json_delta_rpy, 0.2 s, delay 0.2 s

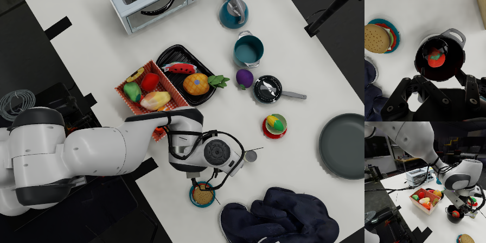R 554 -286 111, 8 -1 -100, 44 90 3, 68. Camera 440 -251 1375, 6 9 -99, 84 -55 0

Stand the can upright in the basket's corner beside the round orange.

{"arm": {"position": {"x": 14.2, "y": -20.0, "z": 4.6}, "rotation": {"roll": -1.6, "pitch": -5.2, "yaw": 4.6}, "grip": 0.77}}
